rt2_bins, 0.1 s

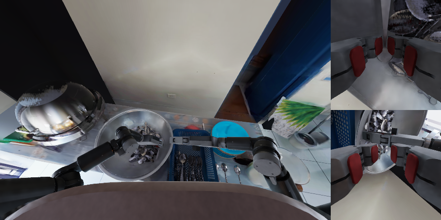R 363 -47 254, 31 72 -62, -19 68 71, 34. L 419 42 38, 19 -40 -89, 19 91 -37, 20. Base. Head 0 50. Camera 78 0 892, 63 0 -77, 0 -100 0

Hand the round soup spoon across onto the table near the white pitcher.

0 128 128 128 128 128 128 184 128 128 128 128 128 128 204 128 128 128 128 128
